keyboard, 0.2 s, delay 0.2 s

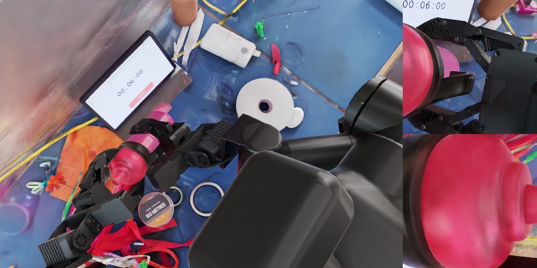R -140 1075 157, -69 72 11, -42 -52 74, 75. L -159 1012 102, 33 68 65, 57 41 -71, 78. Camera 1214, 0 99 17, 100 0 0

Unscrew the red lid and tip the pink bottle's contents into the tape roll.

R> x20 L> k3 q5 l5 x18
